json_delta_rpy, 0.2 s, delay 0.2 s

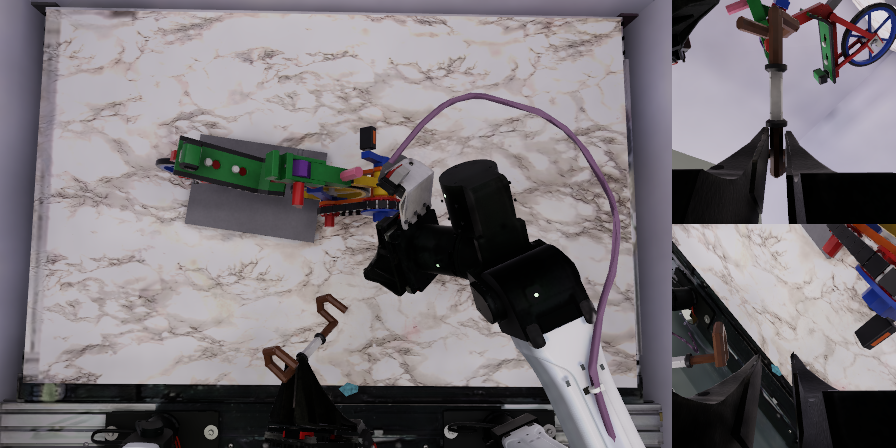R 299 -62 232, 12 69 -71, 55 -64 -53, 25. L 166 38 265, 94 -7 -32, -16 75 -64, 9. Camera 301 0 853, 8 -1 -100, 0 -100 1

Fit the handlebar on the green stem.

{"left": {"position": {"x": 5.7, "y": 13.9, "z": 9.3}, "rotation": {"roll": -6.4, "pitch": 1.8, "yaw": 1.9}, "grip": 0.00}}
